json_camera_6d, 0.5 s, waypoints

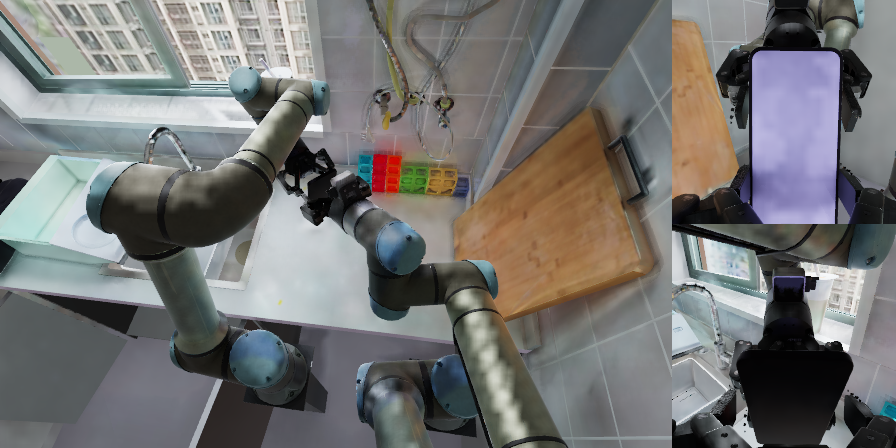R -31 -81 794, -45 -41 79, 85 -48 22, 87. L -38 -73 840, 53 81 -24, -84 49 -22, 72. Camera 983, -7 -53 -85
{"right": {"position": [-0.031, -0.081, 0.794], "rotation": [-0.291, -0.770, -0.568, 0.846, -0.485, 0.223], "gripper": 0.087}, "left": {"position": [-0.038, -0.073, 0.840], "rotation": [0.063, -0.324, -0.944, -0.844, 0.488, -0.224], "gripper": 0.072}}

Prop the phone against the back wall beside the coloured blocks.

{"right": {"position": [-0.035, -0.086, 0.800], "rotation": [-0.291, -0.770, -0.568, 0.846, -0.484, 0.223], "gripper": 0.088}, "left": {"position": [-0.038, -0.073, 0.840], "rotation": [0.063, -0.325, -0.944, -0.844, 0.488, -0.224], "gripper": 0.032}}
